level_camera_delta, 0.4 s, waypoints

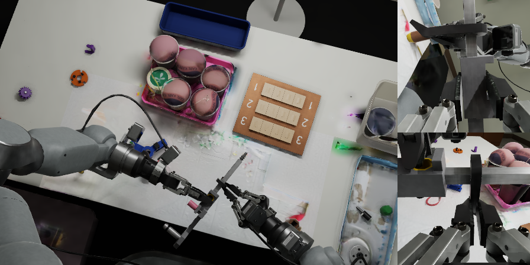R 59 1177 142, -67 33 67, 66 -16 74, 8. L 22 1151 101, 89 6 -46, -2 -99 -17, 24. Camera 1317, 0 97 22, 100 0 0

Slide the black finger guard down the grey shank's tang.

R490504489499499500492 L501500499500500500476
